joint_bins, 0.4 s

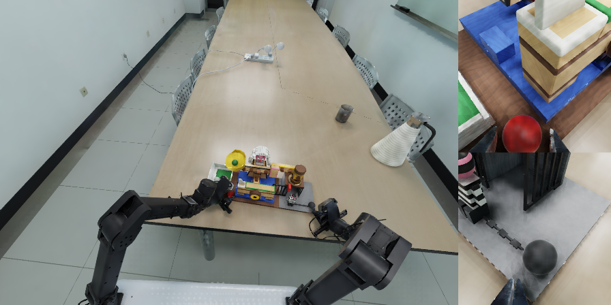R joints -47 102 45 -10 -58 -66, 324 -439 32, 75 43 -50, 51 -86 3, 0. L joints -41 122 71 18 7 8, 403 -75 25, 53 -63 -56, -78 -63 -2, 38. Camera -64 -69 820, 67 0 -74, 2 -100 2

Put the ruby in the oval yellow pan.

128 128 128 128 128 128 0 128 130 130 128 128 128 112
